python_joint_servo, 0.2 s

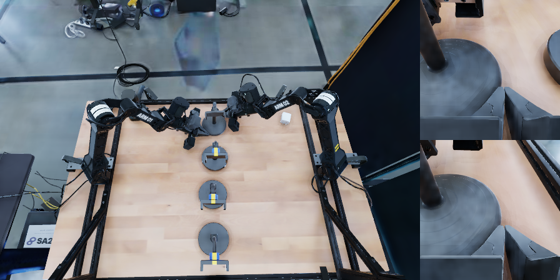R joints -43 126 61 29 -30 -21, 298 -41 14, 14 85 -52, 99 -15 2, 0. L joints 37 120 53 28 38 26, 192 30 16, -13 -85 -51, -99 14 2, 0. Camera -261 18 923, 42 0 -91, -2 -100 0
right.servo_j([-0.751, 2.192, 1.061, 0.506, -0.529, -0.368])
right.gripper.move(0.000)
left.servo_j([0.649, 2.101, 0.923, 0.489, 0.670, 0.457])
left.gripper.move(0.000)

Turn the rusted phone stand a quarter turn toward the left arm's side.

right.servo_j([-0.733, 2.163, 0.971, 0.586, -0.486, -0.321])
left.servo_j([0.701, 2.107, 0.949, 0.415, 0.738, 0.548])
